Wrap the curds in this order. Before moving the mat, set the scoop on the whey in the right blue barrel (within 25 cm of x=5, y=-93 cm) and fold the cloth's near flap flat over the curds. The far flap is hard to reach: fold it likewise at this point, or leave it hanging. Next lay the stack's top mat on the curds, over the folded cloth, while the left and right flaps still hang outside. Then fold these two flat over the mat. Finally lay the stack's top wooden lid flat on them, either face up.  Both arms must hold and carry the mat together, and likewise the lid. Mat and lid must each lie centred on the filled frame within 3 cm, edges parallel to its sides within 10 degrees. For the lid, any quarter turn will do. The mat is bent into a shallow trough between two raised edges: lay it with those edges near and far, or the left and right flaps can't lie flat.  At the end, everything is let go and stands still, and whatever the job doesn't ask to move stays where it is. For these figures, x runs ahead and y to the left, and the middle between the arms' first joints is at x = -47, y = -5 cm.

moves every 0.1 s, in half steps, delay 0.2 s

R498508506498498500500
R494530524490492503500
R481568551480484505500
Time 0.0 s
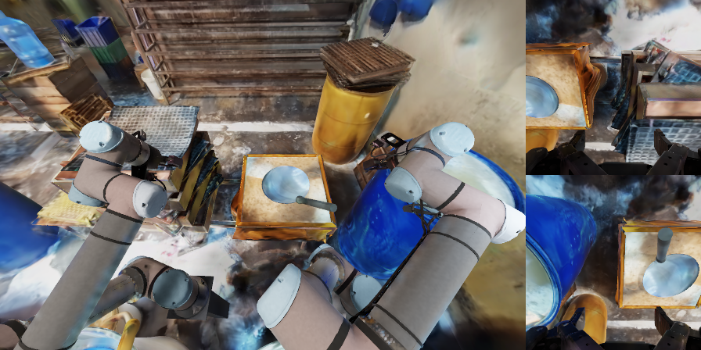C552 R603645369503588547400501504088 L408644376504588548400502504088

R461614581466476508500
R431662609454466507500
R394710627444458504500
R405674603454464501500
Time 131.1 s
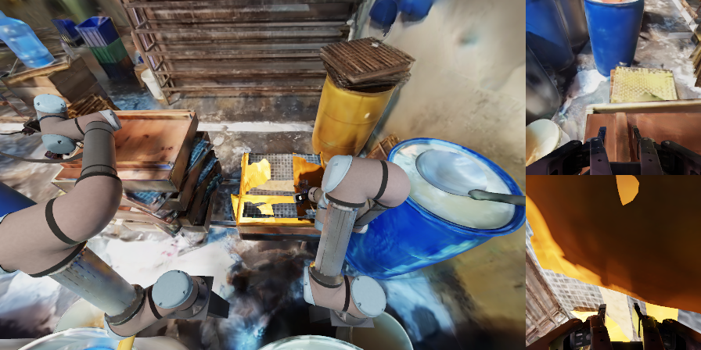C552 R538744416453566559474554420036 L277656403444583502504500600036

R293384492446454596500
R307354493444458598500
R325330497440460598500
R348310504440464598500
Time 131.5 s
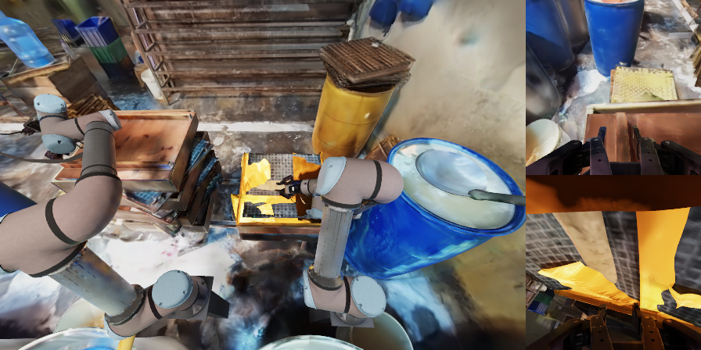C552 R511736415421550534476526406036 L277656403444583502504500600036

R371296515438470596500
R396292527440474592500
R416294540440478586500
R435304548443482580500
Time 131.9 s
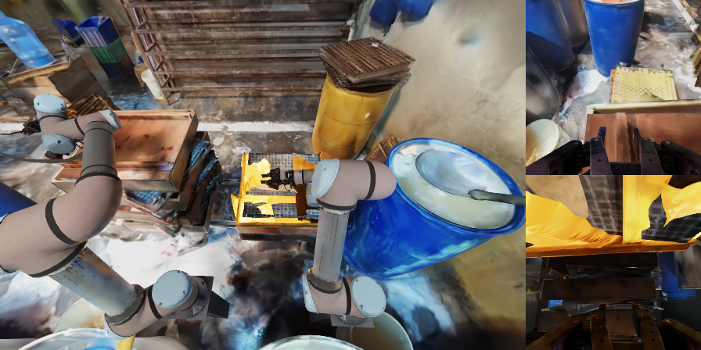C552 R492714415403519511487495401036 L277656403444583502504500600036

R451318553447486572500
R466340556452490563500
R478364556459492553500
R485390549467496542500
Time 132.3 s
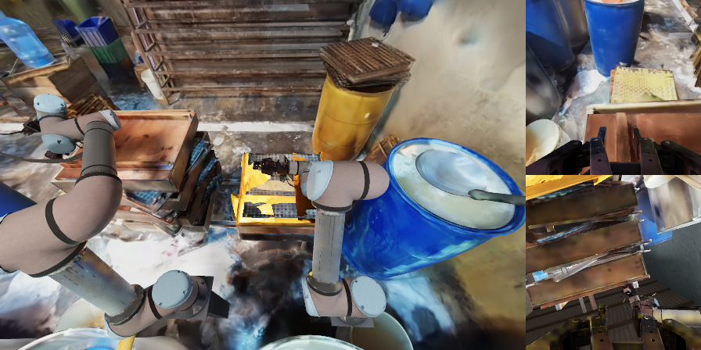C552 R483690420401487502502469405036 L277656403444583502504500600036

R490422537476496532500
R496452524485498519500
R497474514491498513500
R499488508494500506500
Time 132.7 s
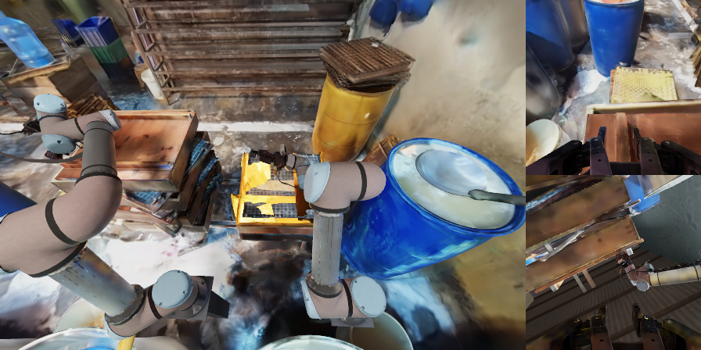C552 R481676426405469503511457410036 L277656403444583502504500600036

R498496504
hold
hold
hold
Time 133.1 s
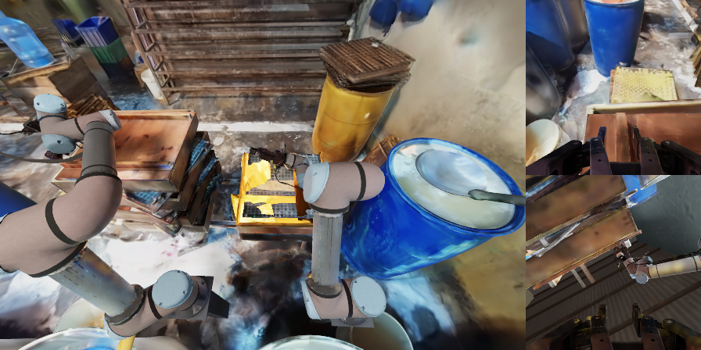C552 R481673427406465504513455412036 L277656403444583502504500600036

hold
hold
R498500502
R495498508498498500500
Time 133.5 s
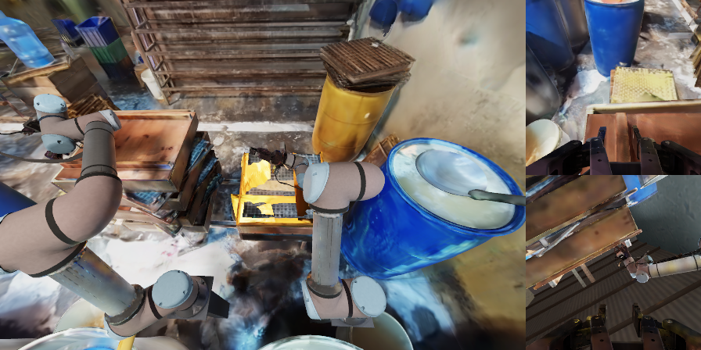C552 R480673427407465504513455412036 L277656403444583502504500600036

R489498517494498502500
R480496527488496503500
R470496538484496505500
R459492549478494505500
R450490559474494508500
R440490568468494508500
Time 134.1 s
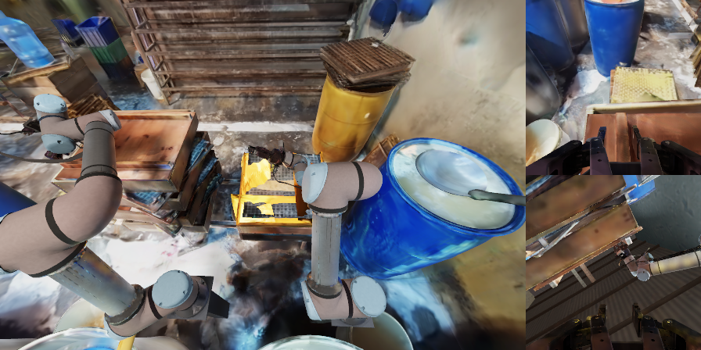C552 R478672430407464505515451414036 L277656403444583502504500600036

R431488575464494508500
R419490579460494509500
R411490582458494509500
R401492583456494509500
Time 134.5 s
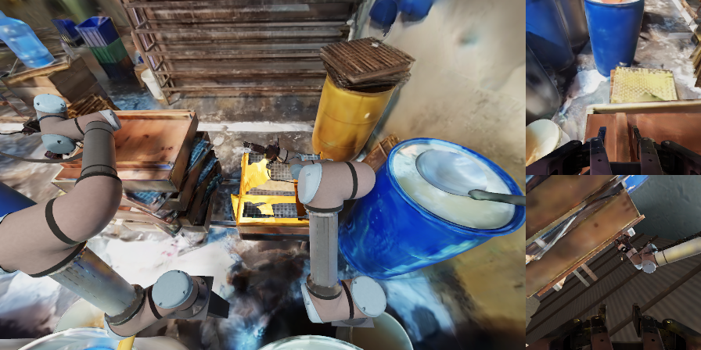C552 R471671438408461507519442421036 L277656403444583502504500600036

R393492581454494507500
R387494578452496505500
R381498574450496503500
R376502566448498501500
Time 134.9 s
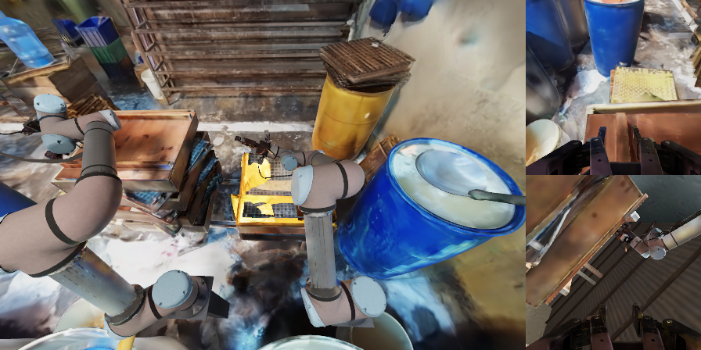C552 R460669448409460511523429433036 L277656403444583502504500600036

R374504558448498499500
R373508548448498497500
R374512538450498495500
R376516530451500493500
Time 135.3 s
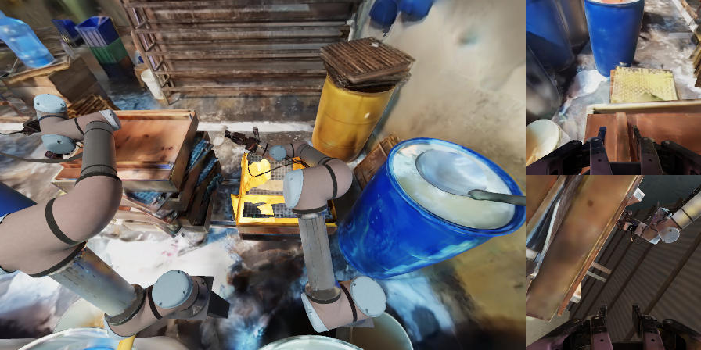C552 R445669457409462519524417450036 L277656403444583502504500600036

R379518520453500493500
R384520510455500491500
R392522501459500489500
R399522495461500489500
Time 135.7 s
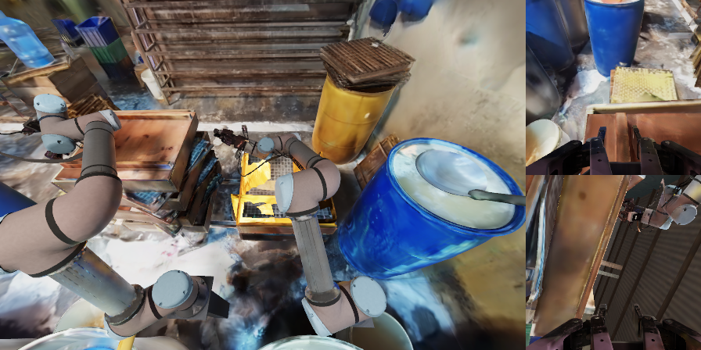C552 R430670461409468526523408468036 L277656403444583502504500600036

R409522488465502488500
R419522485469502488500
R431520483473502490500
R443520482477500489500
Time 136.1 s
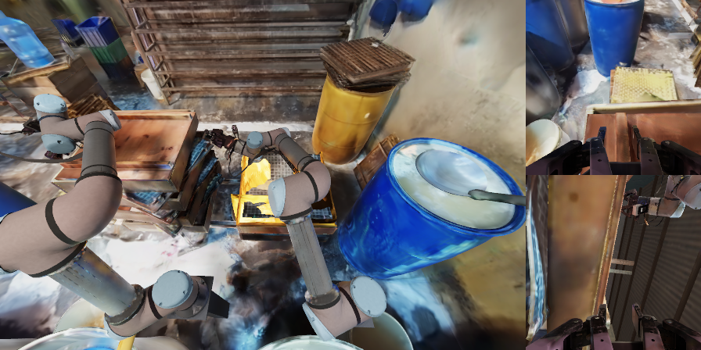C552 R417672460407477530518403483036 L277656403444583502504500600036

R455516485481500491500
R469514488486500495500
R482510493492500497500
R490508497
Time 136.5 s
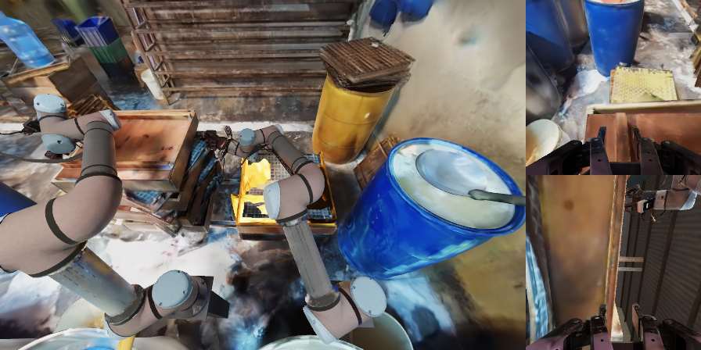C552 R410674458407484533514401493036 L277656403444583502504500600036

R494506498
R498504500
hold
hold
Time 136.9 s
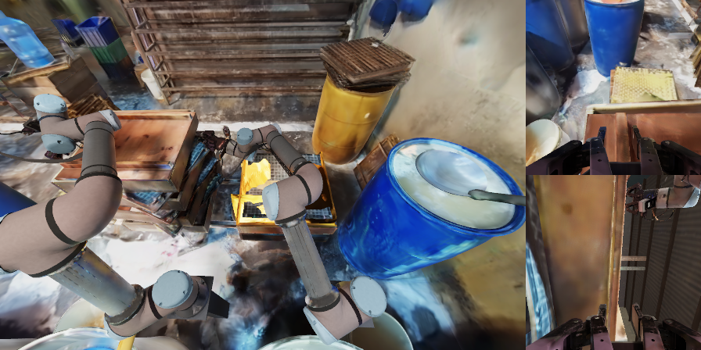C552 R408675458407486533513401495036 L277656403444583502504500600036

hold
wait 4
R500500500500500500508 L494510504500500500516
R500500500500500500508 L491520509500500500516
R500500500500500500508 L487530513500500500516
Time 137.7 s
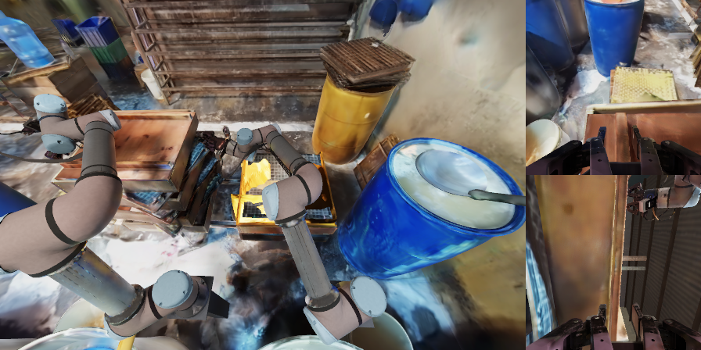C552 R408675458407486533513401496036 L277656403444583502504500600036

R500500500500500500508 L485534515500500500516
L485536515
L485534511
L484532507
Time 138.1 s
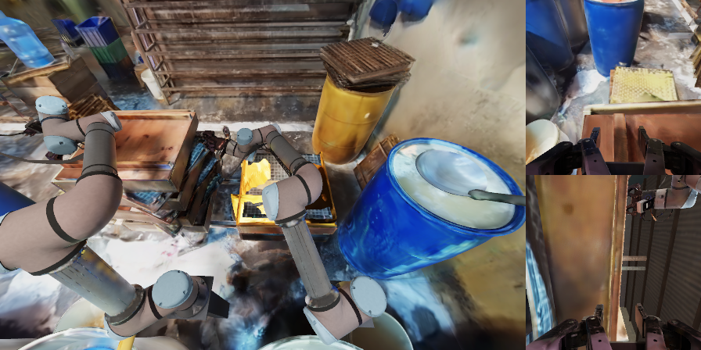C552 R408675458407486533513401496044 L275658404444583502504500600052

L486530505
L486526503
L488524503
L488522501
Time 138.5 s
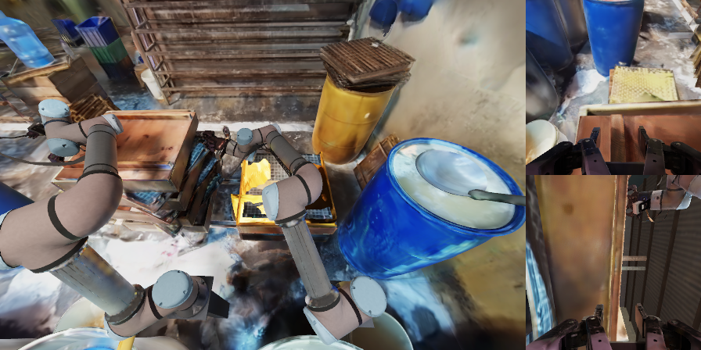C552 R408675458407486533513401496044 L274662405444583502504500600052

L490522501
L490520501
L492518501
L492516501
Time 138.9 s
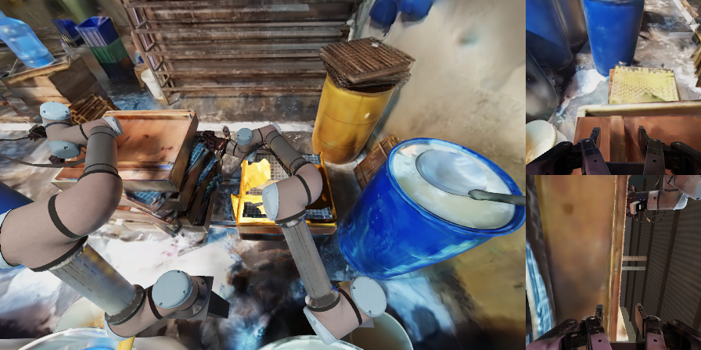C552 R408675458407486533513401496044 L272664405444583502504500600052

L494514500
L494514500
L494512500
L496512500
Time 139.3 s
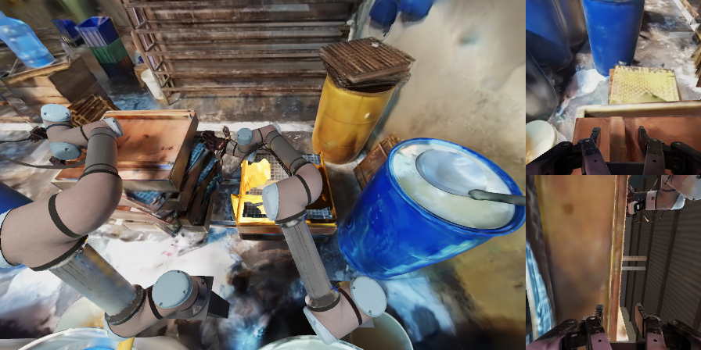C552 R408675458407486533513401496044 L271666405444583502504500600052

L496510500
L496510500
L496510500
L496510502
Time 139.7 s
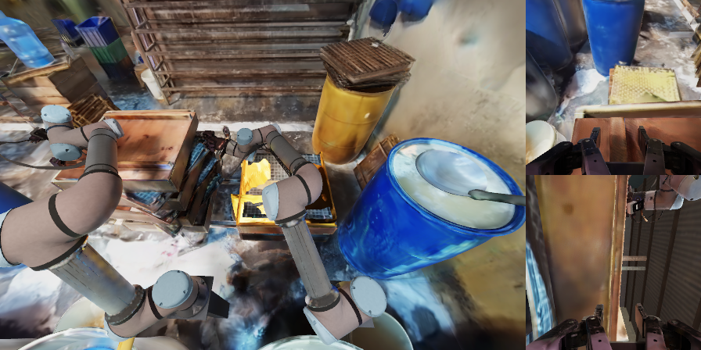C552 R408675458407486533513401496044 L271667405444583502504500600052

L496510502
L496510502
L496510500
L496510500
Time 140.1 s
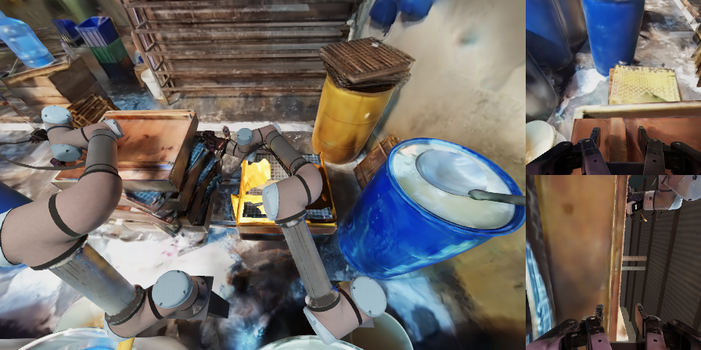C552 R408675458407486533513401496044 L270668405444583502504500600052

L496510500
L496508500
L498506500
L498506500
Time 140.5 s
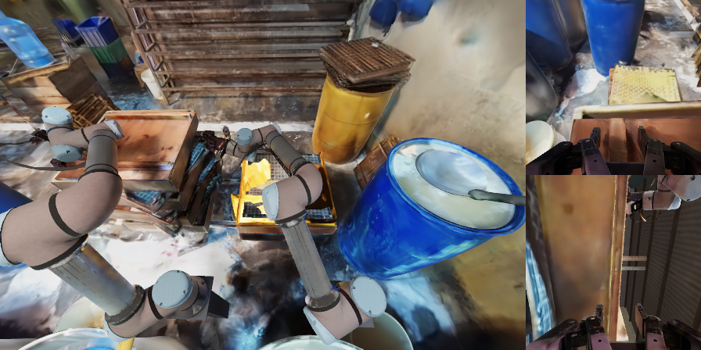C552 R408675458407486533513401496044 L270669405444583502504500600052

L500504500
hold
hold
L500500500500500500460
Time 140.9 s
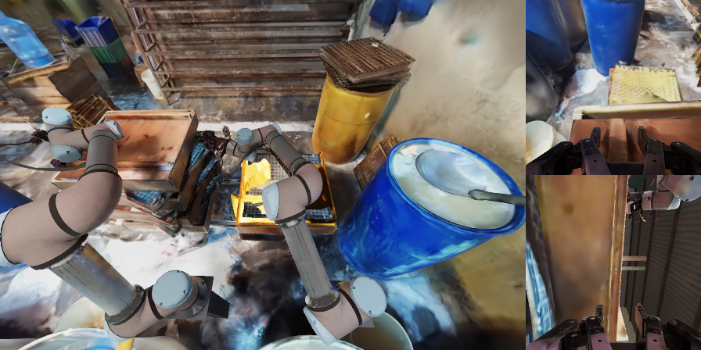C552 R408675458407486533513401496044 L269669405444583502504500600052

L500500500500500500460
L500500500500500500460
hold
L500500500500500500461
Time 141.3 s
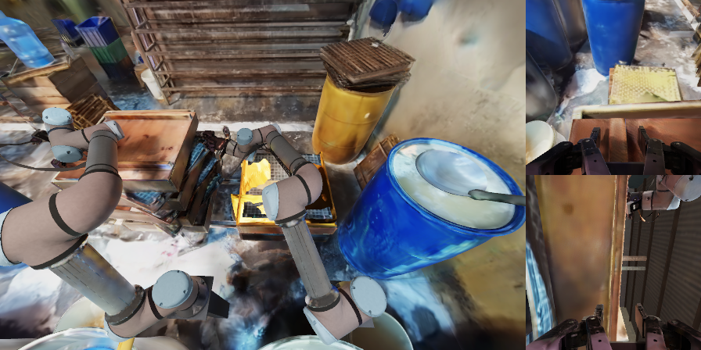C552 R408675458407486533513401496044 L269670405444583502504500600045

L500500502500502500475
L502500502500502500477
L502500502500502500477
L502500502500500500477
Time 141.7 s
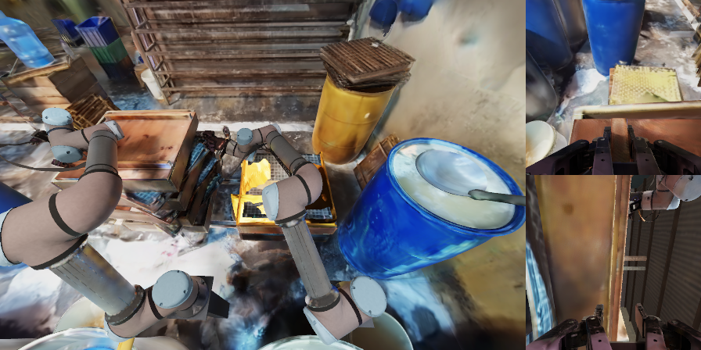C552 R408675458407486533513401496044 L269670405444583502504500600023

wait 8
L506498502
L510498501
L514498501
L516498501
L518500501
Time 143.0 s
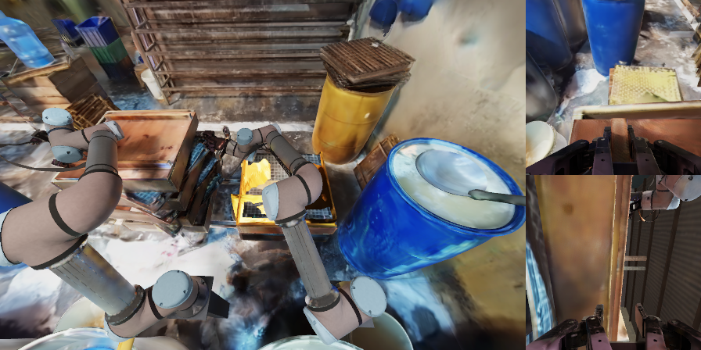C552 R408675458407486533513401496044 L269670405444583502504500600023

L516500501
L500500500
hold
L490500501
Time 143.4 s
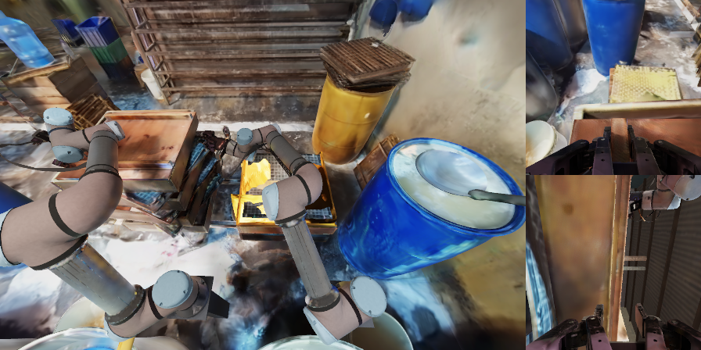C552 R408675458407486533513401496044 L270670405444583502504500600023

L490500501
L490500501
L490500501
L492498499
L494498498
L494498496
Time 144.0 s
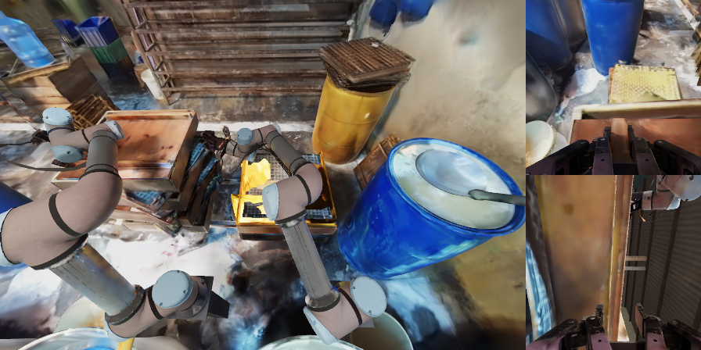C552 R408675458407486533513401496044 L270670405445583502505500600023

L496498496
L496498496
L496496496
L496492496
L496490496
L496486496
L498486496
L498486496
L502488496
L504488496
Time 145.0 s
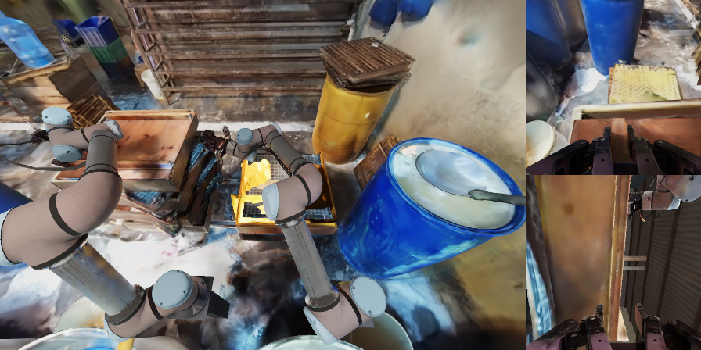C552 R408675458407486533513401496044 L270669405445583502505501600023

L508488497
L508488497
L508490497
L508490499
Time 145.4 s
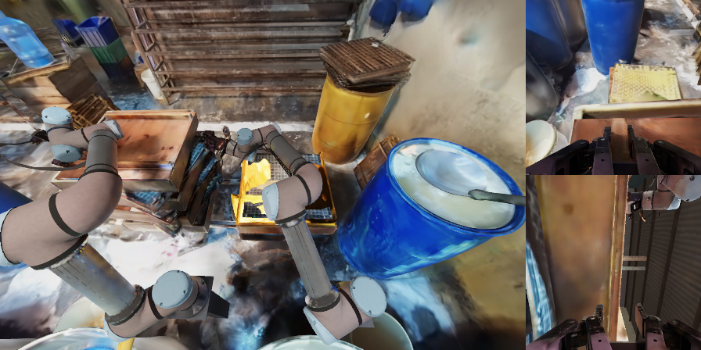C552 R408675458407486533513401496044 L270669405445583502505501600023

L510490499
L510490499
L510490499
L508492499
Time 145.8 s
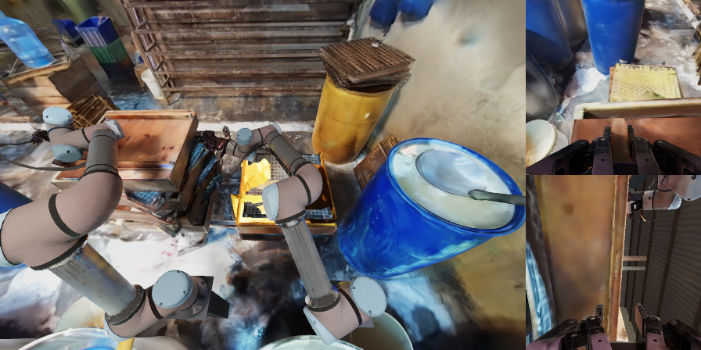C552 R408675458407486533513401496044 L271669405445583502504501600023

L508492499
L506492500
L506490502
L508490501
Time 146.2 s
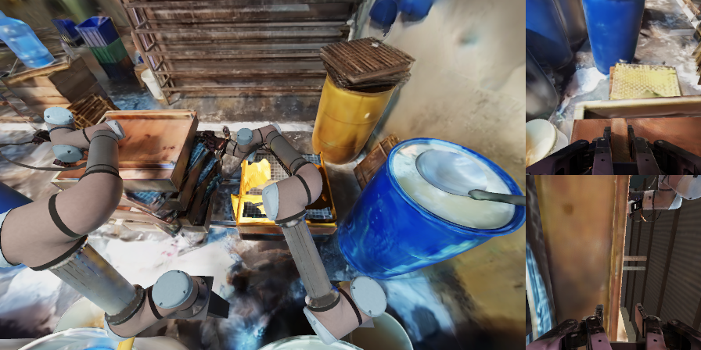C552 R408675458407486533513401496044 L272669405445583502504501600023

L508490501
L508490501
L508490499
L506490500
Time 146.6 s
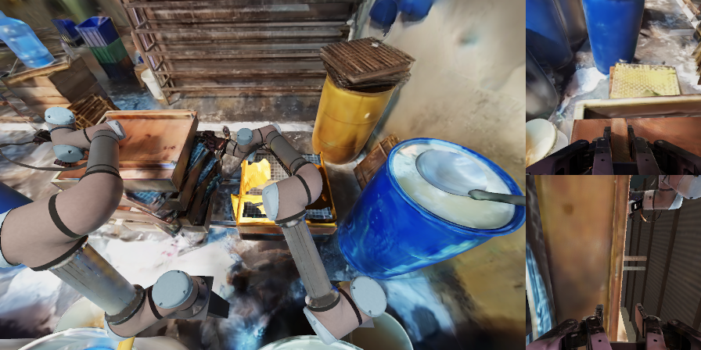C552 R408675458407486533513401496044 L273669405445583502504501600023

L504490500
L504490500
L502492500
L502492500
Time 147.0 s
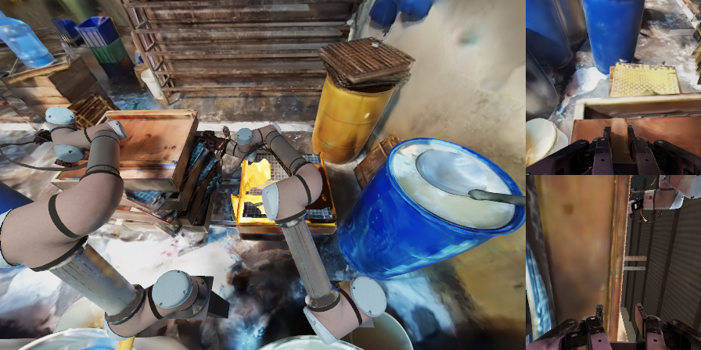C552 R408675458407486533513401496044 L274669405445583502504501600023

L500492500
L500494500
L500494500
L500494500
L500494500
L500494500
L500494500
L500494500
L500494500
R491498491500496500500 L500494500
R481496485498490502500 L500492500500498502490
R474494478498486502500 L500492500
R468494474498484502500 L500492500500496502490
R468494474498484502500 L500494500
R477496479500488502500 L498492502
R475498488500492502500 L498494502
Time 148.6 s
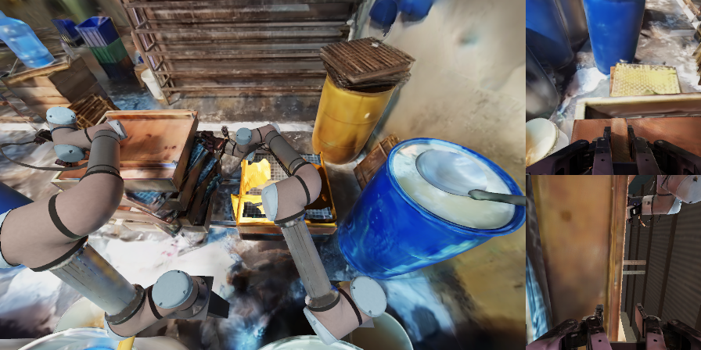C552 R406675456405486529514401497044 L274669404444583501504501600023

R476498494 L498494502
R474498498 L498496502
R474498500 L498496502
R476498502
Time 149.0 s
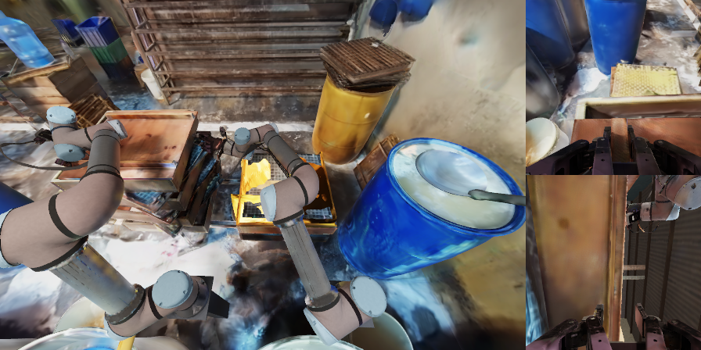C552 R403675454404485525515401498044 L274668404444583501503501600023

R478498503
R480498503
R482498501
R482498501
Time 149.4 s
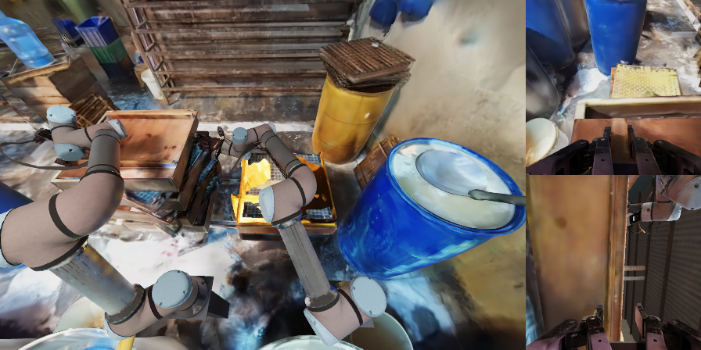C552 R400674454404485525515401498044 L274668405444583501503501600023

R484500501
R486500501
R486500501
R488500501
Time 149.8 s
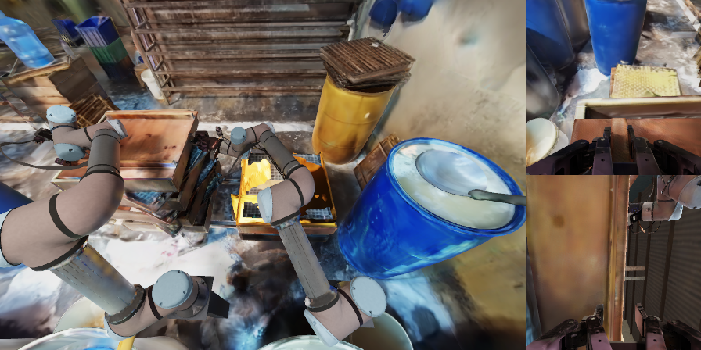C552 R398674454404485525515401498044 L274668405444583501502501600023

R488498501
R490498501
R490498501
R490500501
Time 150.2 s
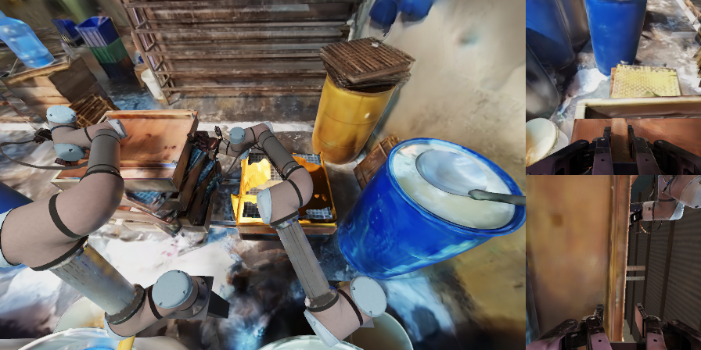C552 R397674455404485525515401498044 L274668405444583501502501600023

R490500501
R490500501
R490500501
R490500501
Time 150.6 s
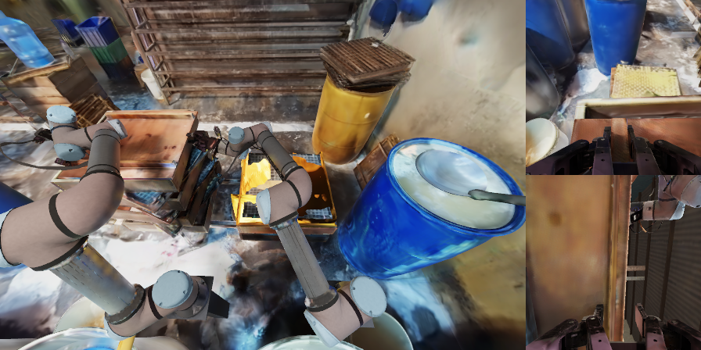C552 R396674455404485525515401498044 L274668405444583501503501600023

R490500501
R492500501
R494500500
R496500500
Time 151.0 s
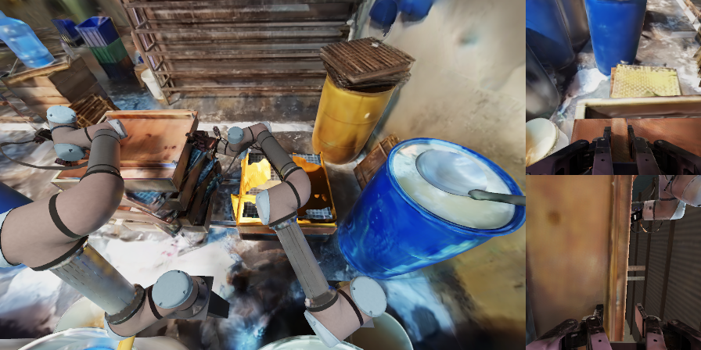C552 R395674455404485525515401498044 L274668405444583501503501600023

hold
hold
hold
R498500500500500500460
